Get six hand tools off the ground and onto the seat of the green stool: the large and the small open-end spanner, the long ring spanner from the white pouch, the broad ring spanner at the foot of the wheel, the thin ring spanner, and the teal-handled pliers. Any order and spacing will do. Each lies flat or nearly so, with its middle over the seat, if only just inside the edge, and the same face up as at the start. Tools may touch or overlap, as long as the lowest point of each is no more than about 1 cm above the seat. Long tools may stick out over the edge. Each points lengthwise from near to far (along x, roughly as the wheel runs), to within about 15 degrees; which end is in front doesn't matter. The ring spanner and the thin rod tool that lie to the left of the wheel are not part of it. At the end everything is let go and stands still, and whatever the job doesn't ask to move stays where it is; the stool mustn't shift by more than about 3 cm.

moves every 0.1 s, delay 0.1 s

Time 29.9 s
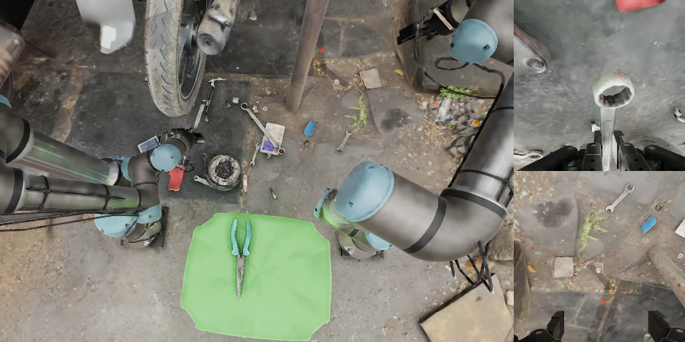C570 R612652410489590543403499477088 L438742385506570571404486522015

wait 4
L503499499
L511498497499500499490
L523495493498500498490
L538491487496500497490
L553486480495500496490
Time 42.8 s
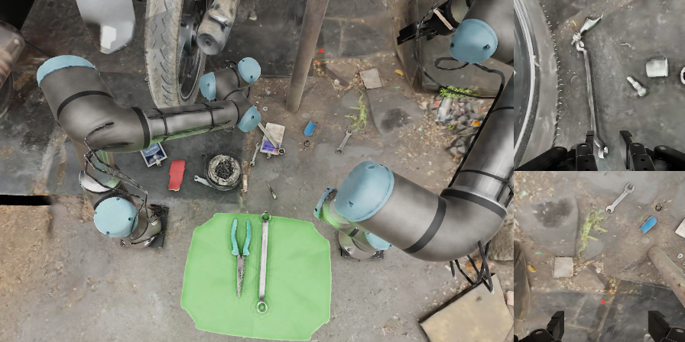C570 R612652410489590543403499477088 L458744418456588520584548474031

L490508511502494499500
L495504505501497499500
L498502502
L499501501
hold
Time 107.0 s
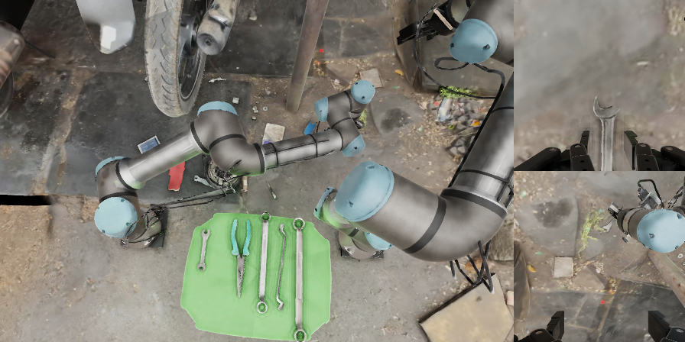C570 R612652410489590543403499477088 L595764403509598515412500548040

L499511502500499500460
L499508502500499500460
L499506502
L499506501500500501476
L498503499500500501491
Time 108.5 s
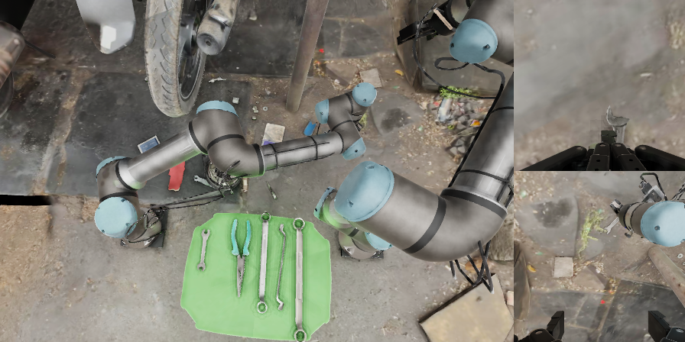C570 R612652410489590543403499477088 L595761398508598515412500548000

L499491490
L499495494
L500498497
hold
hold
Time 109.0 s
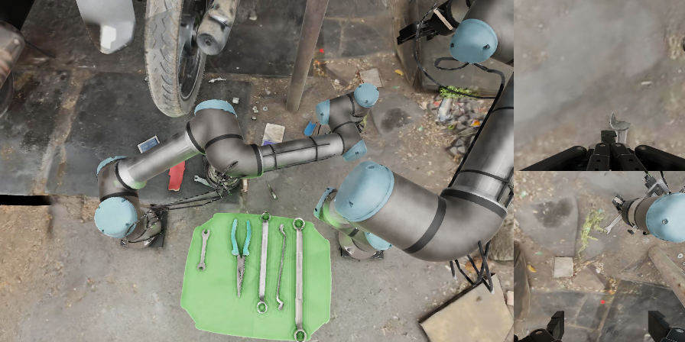C570 R612652410489590543403499477088 L595759395508598515412500548000

hold
hold
L499502506499500499531
L498505510497501498531
L497507514496502497531
L497509516496502496530
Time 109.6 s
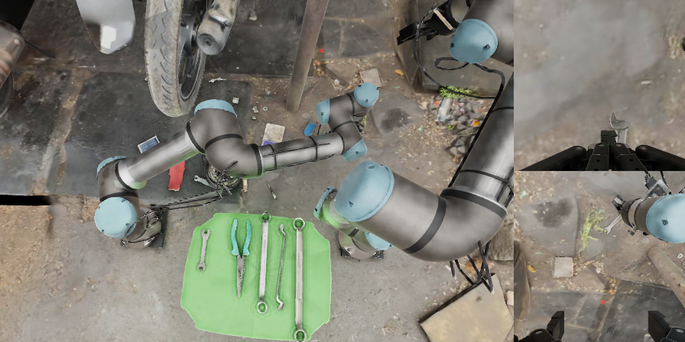C570 R612652410489590543403499477088 L595758396509599515412501548009

L496512516496502497514
L496512515496502497500
L496512513496502497500
L496512512496502498500
L497511511497502498500
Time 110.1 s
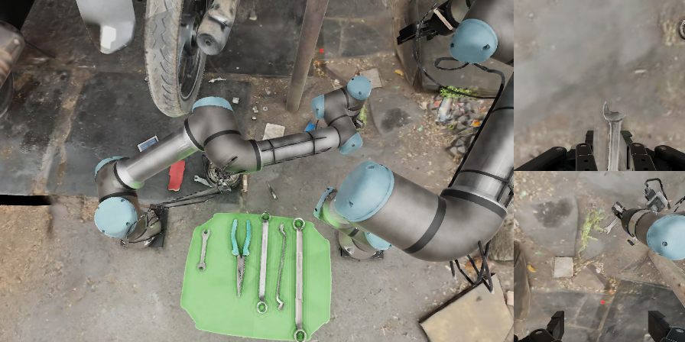C570 R612652410489590543403499477088 L594760401513599511413506549031

L497511510497501498500
L498509509498501498500
L498508508498501498500
L498507507
L498508505
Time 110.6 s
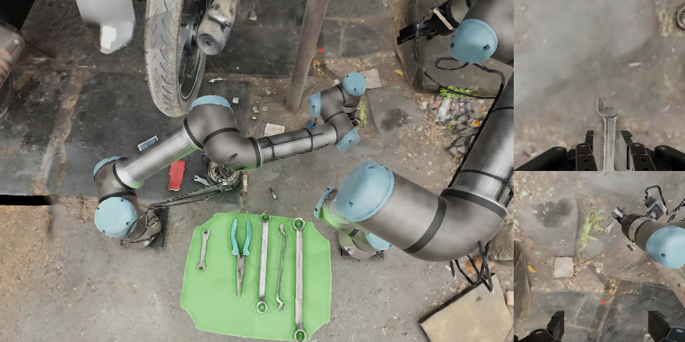C570 R612652410489590543403499477088 L594761403515598508414509550031

L498509503
L499510502
L499510501
L499510501
L500510501
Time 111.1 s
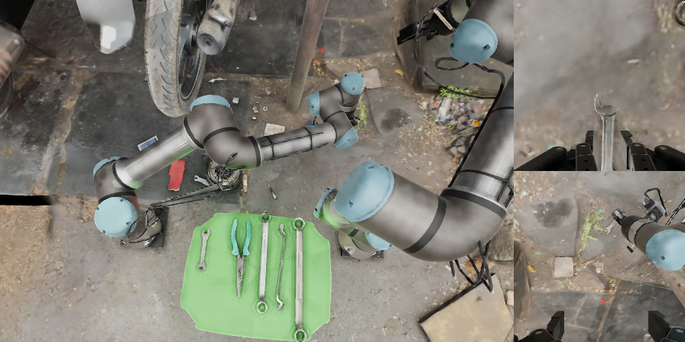C570 R612652410489590543403499477088 L594763404516598507414510551031

L500509501
L500509501
L500508501
L500507501
L500507501
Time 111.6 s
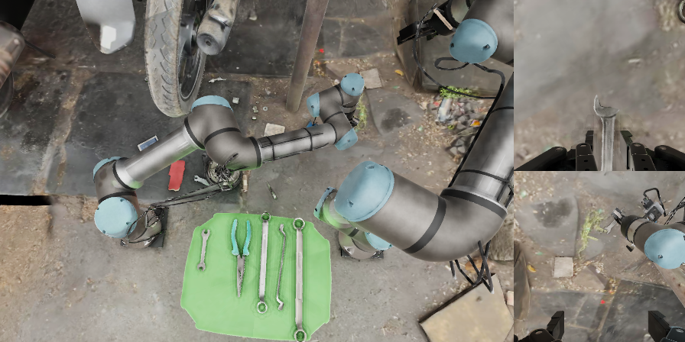C570 R612652410489590543403499477088 L594764404516598507414510551031

L500508501
L500508501
L500507501
L500507501
L500507501
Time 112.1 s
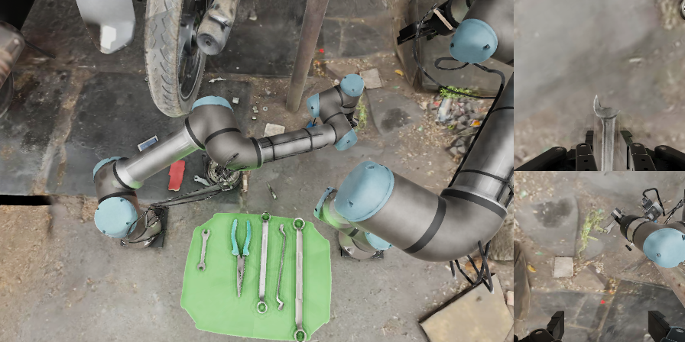C570 R612652410489590543403499477088 L594765404516598507414510550031

L500506501
L499505500
L499505500
L499504500
L499505500
L499504500
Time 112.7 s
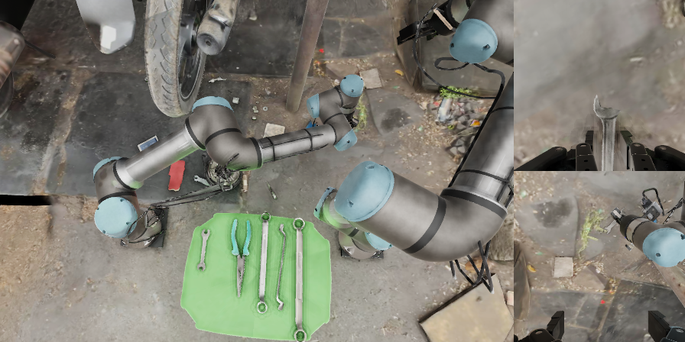C570 R612652410489590543403499477088 L594766404516598507414510551031

L499503500
L499503500
hold
hold
hold
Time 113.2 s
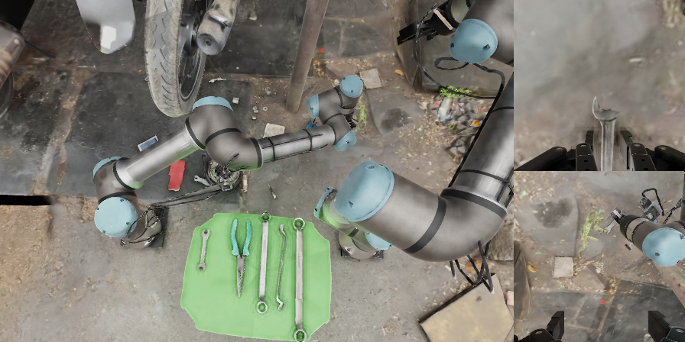C570 R612652410489590543403499477088 L594767404516598507414510551031

hold
hold
L500500500500500500469
L500500500500500500469
L500500500500500500469
hold
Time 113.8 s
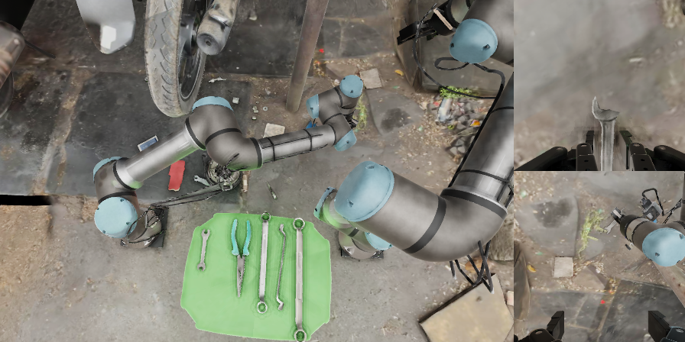C570 R612652410489590543403499477088 L594767405516598507414510551026

L500501500500500500480
L500501500500500500480
L500501500500500500480
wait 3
L500499500
L500497500
L500492495
L500488491
L500484487
L500480484
L500477483
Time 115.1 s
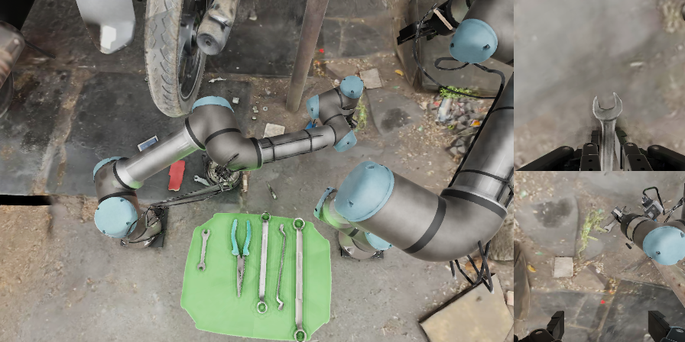C570 R612652410489590543403499477088 L593766403515599507414510551020

L500477483
L500477483
L501480487
L501484491
L501488495
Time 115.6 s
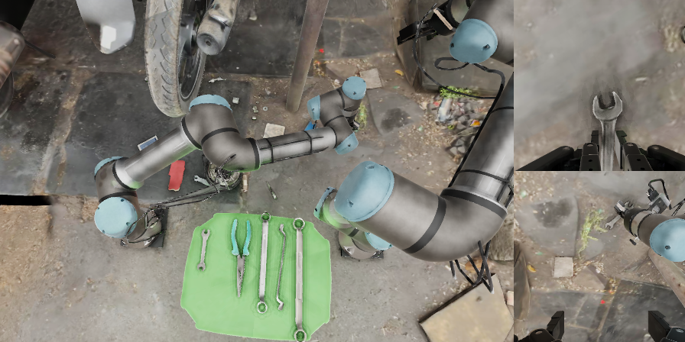C570 R612652410489590543403499477088 L593762398515599507414510551020

L501491498
L501492499
L501493500
L501494500
L501495500
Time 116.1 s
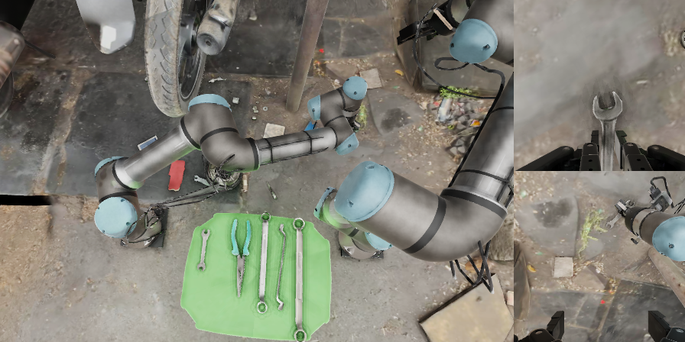C570 R612652410489590543403499477088 L593760397515599507414510551020

L501497500
hold
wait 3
L498494498
L491476490499499501490
L479449477498497503490
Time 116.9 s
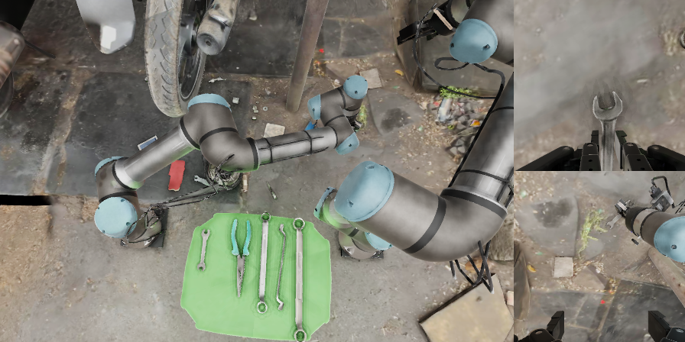C570 R612652410489590543403499477088 L593758397516598507414510550020

L463419462497495505490
L443392448496494507490
L450410455497495506490
L433397447497494507490
L416390440497493507490
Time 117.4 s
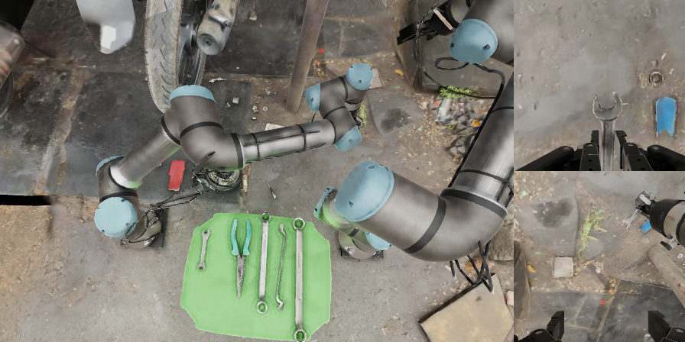C570 R612652410489590543403499477088 L583735386511599505412508546020

L429413451498494506490
L412406444498493507490
L433434459499495505490
L416428453498494506490
L404427451498494507490
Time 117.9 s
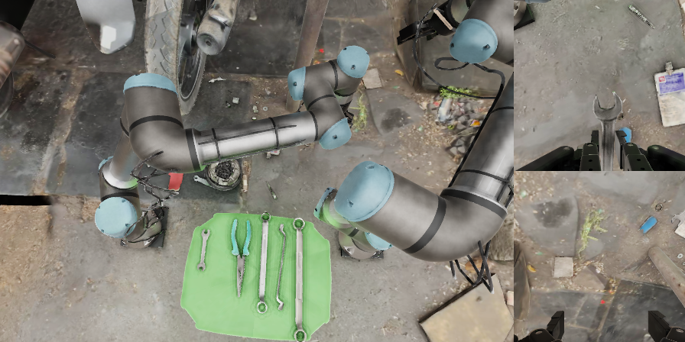C570 R612652410489590543403499477088 L561707371505600503409503540020

L421443460499495506490
L416446460499495506490
L422455465499496506490
L434465471499496505490
L452477480500497503490
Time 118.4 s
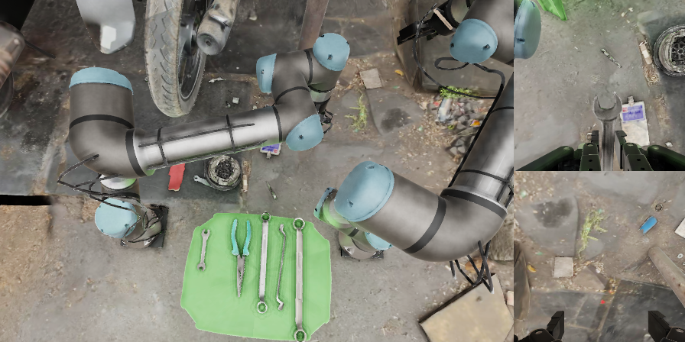C570 R612652410489590543403499477088 L536688358499600502407498535020

L470487487
L484494493
L492498497
L496500499
L498501499
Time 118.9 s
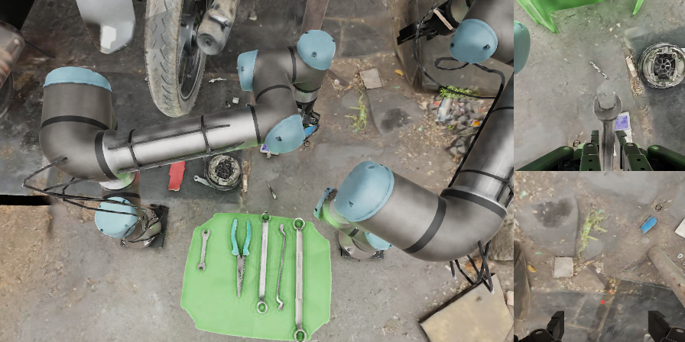C570 R612652410489590543403499477088 L527683354497600502406496533020

L499502500
hold
hold
hold
hold
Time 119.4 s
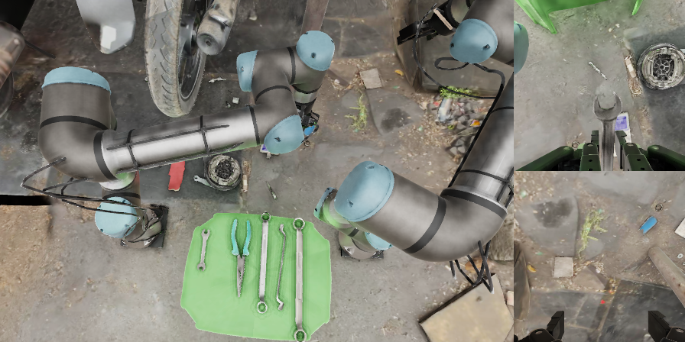C570 R612652410489590543403499477088 L527684354496600502406496533020

hold
L500499496
L500498483
L498496464500498500490
L495493440501496500490
L489491418501495500490
L481490399502493500490
L471491384502492500490
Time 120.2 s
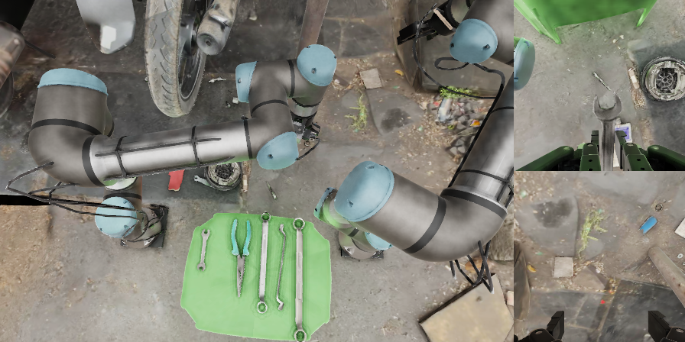C570 R612652410489590543403499477088 L526683342496600503405496531020

L461492375503491500490
L466495403502493500490
L457497402502492499490
L449500403503492499490
L438503399503491498490
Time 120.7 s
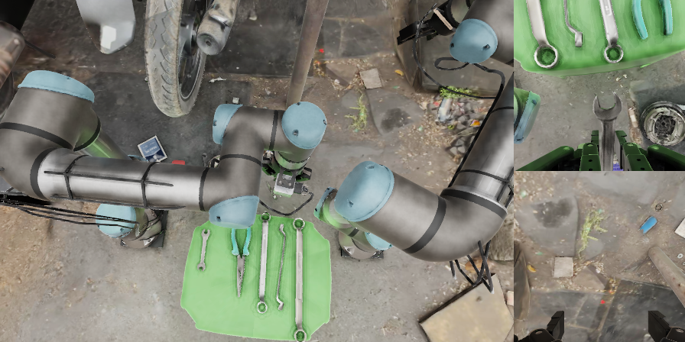C570 R612652410489590543403499477088 L516681309496600505403495523020

L428506399503490498490
L422509407503489497490
L421512418503490497490
L423514431502490497490
L429516444502491497490
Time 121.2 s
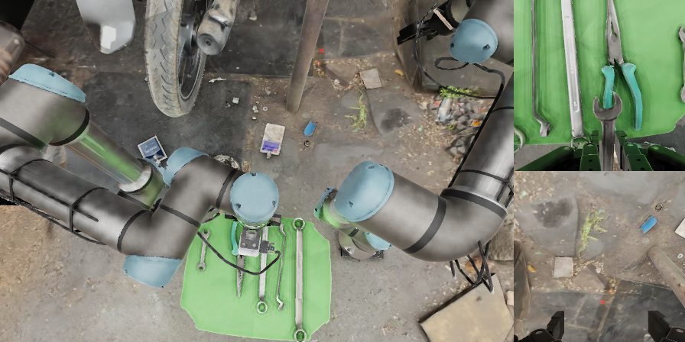C570 R612652410489590543403499477088 L496682280498600507401497513020

L438516456501492497490
L450514468501494498490
L463511478501496498490
L476507487501497499490
L486504493
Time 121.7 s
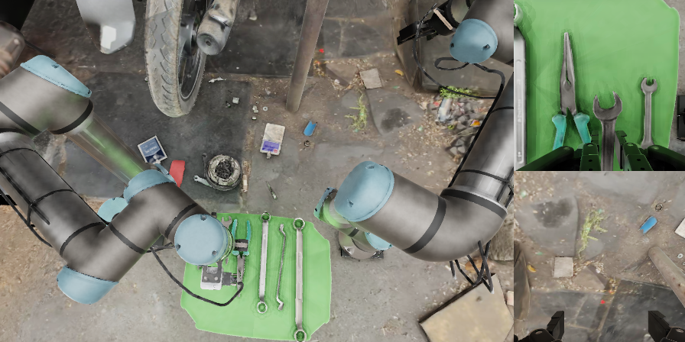C570 R612652410489590543403499477088 L479687266500600509400500505020

L493502497
L497501499
hold
hold
hold
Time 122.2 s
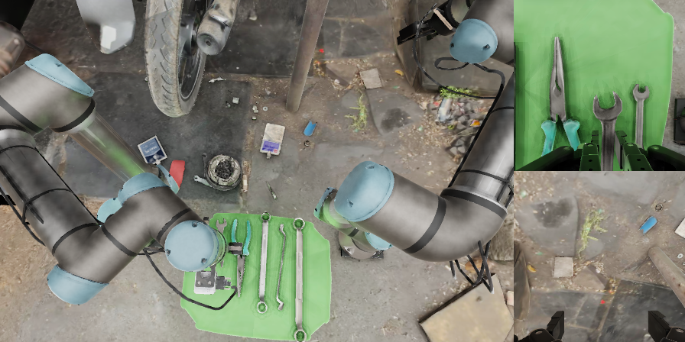C570 R612652410489590543403499477088 L476687265500600509400500504020

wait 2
L499506500
L499512500
L499517500
L499518499
L499516499
L499514499
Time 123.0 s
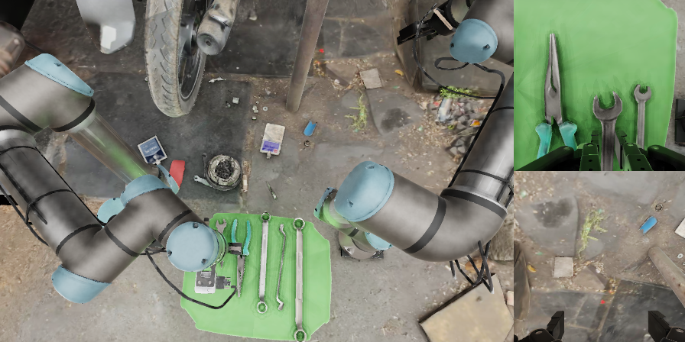C570 R612652410489590543403499477088 L476691265500600509400500504020

L500510499499500500516
L500507500499500500516
L500504500499500500516
L500502500500500500516
L500499500500500500507
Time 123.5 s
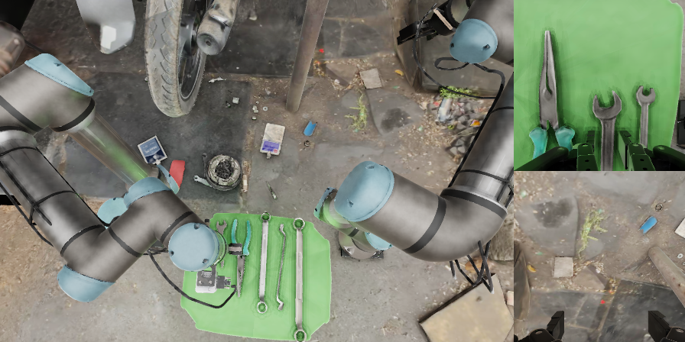C570 R612652410489590543403499477088 L476694265500600509400500504032

L500497499
L500491499
L500485499
L501480499
L501477499
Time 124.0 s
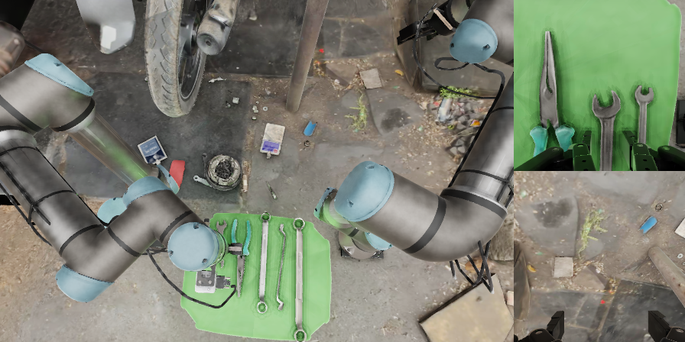C570 R612652410489590543403499477088 L475692265500600509400500504036

L501475499
L501475500
L500479500
L500485500
L500491500
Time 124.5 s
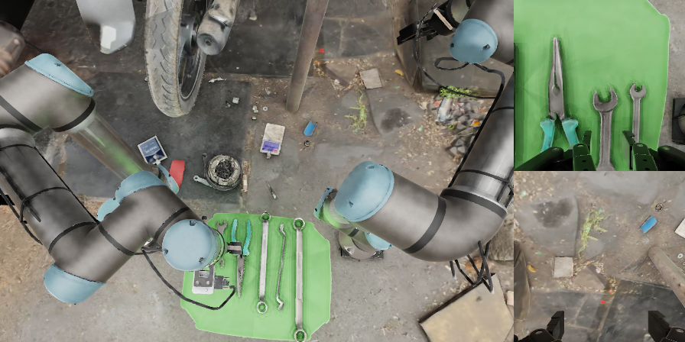C570 R612652410489590543403499477088 L475686265500600509400500504036

L501495499
L501497499
hold
hold
hold
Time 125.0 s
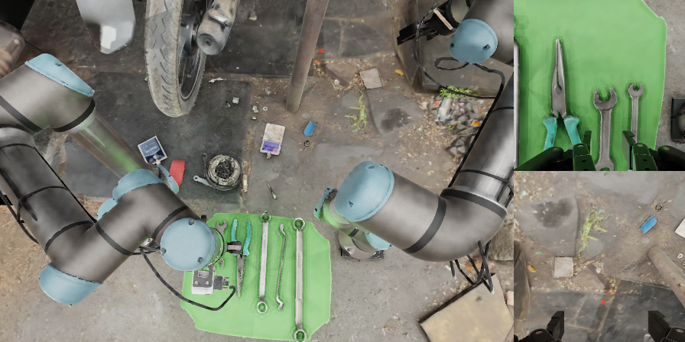C570 R612652410489590543403499477088 L476684265500600509400500504036

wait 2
L502499509500498500500
L507494531500492500500
L511487561500484500500
L511479591500477500500
L506475610500472500500
L500474612500472500500
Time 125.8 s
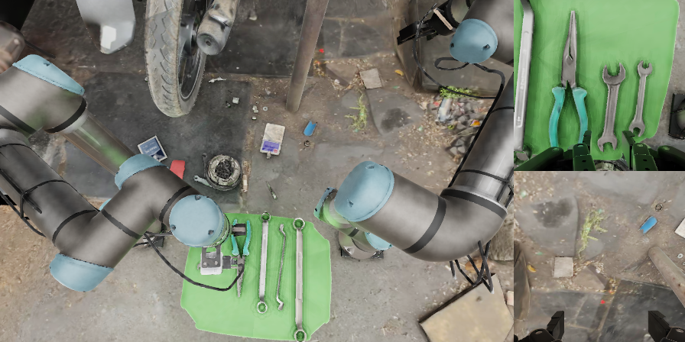C570 R612652410489590543403499477088 L478681277499600509400500493036

L495478595500476500500
L493484566500483500500
L494490540500490500500
L496495521500495500500
L498497511
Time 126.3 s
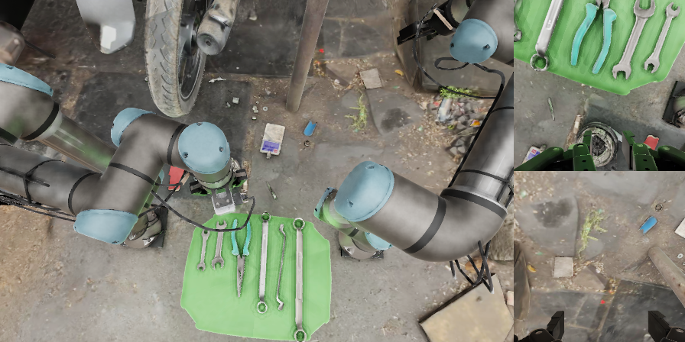C570 R612652410489590543403499477088 L478675302497600509404500471036

L499498505
L499499503
hold
hold
hold
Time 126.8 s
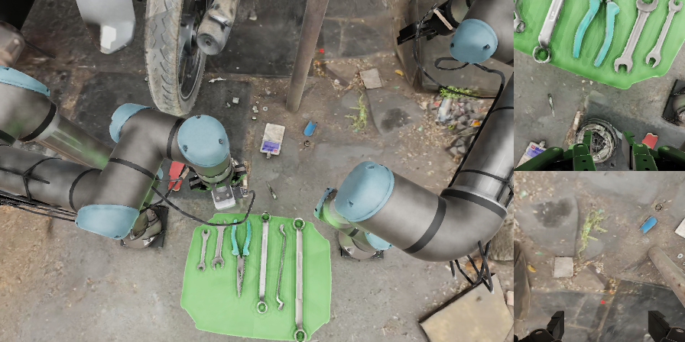C570 R612652410489590543403499477088 L477675304497600509405500470036

hold
hold
hold
hold
hold
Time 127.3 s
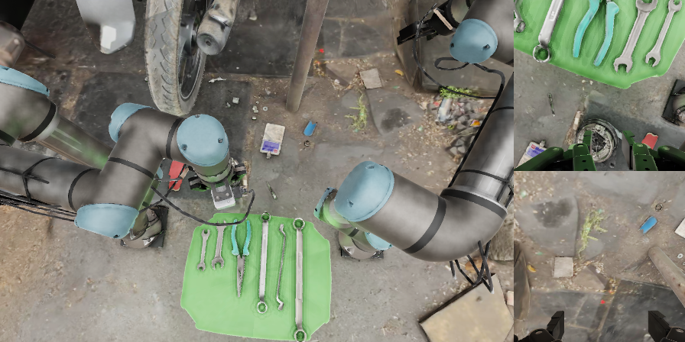C570 R612652410489590543403499477088 L477675304497600509405500470036

hold
hold
hold
hold
hold
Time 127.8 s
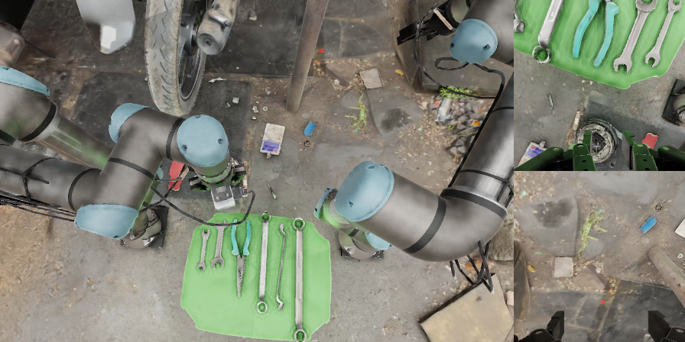C570 R612652410489590543403499477088 L477675304497600509405500470036

hold
hold
hold
hold
hold
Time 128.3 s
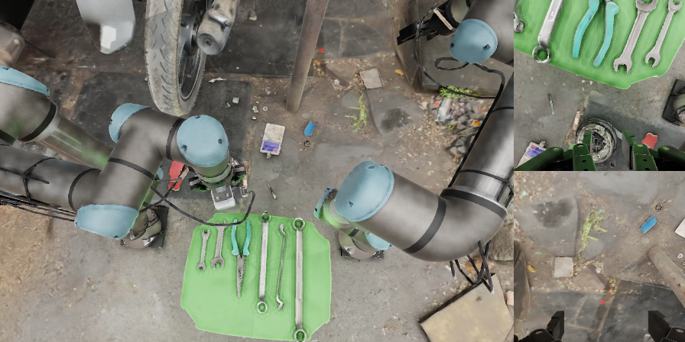C570 R612652410489590543403499477088 L477675304497600509405500470036

done
